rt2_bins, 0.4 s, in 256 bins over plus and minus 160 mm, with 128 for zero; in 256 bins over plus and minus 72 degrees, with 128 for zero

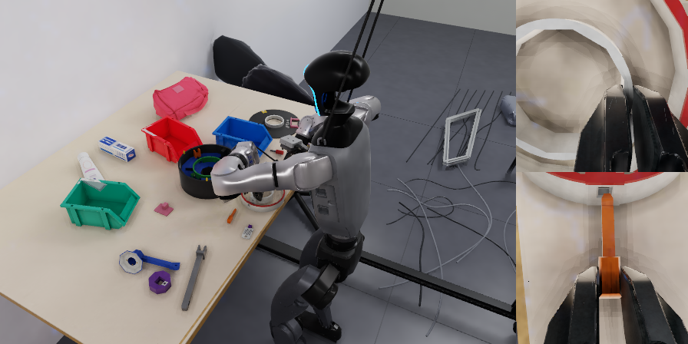R 184 -108 20, 9 72 -69, 99 -11 2, 10. L 186 42 27, -23 -8 -97, -37 93 1, 4. Camera -285 827 881, 40 -66 -64, -85 -52 0

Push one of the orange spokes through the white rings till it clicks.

0 129 135 128 128 128 128 255 128 128 128 128 128 128 255
